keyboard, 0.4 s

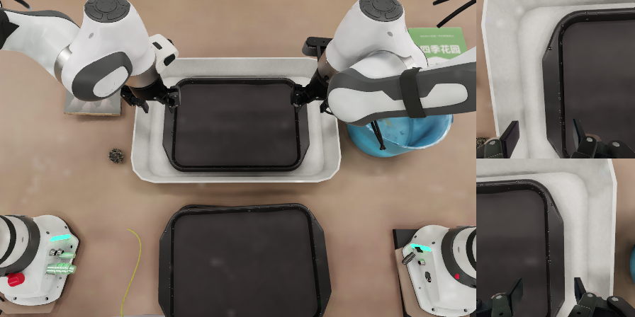R 193 743 362, -10 100 -2, 100 10 1, 65. L -214 743 360, 0 100 -3, 100 0 -1, 65. Camera 860, 0 96 28, 100 0 0

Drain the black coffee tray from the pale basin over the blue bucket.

R> a3 f13 s1 x1 L> d1 f12 s2
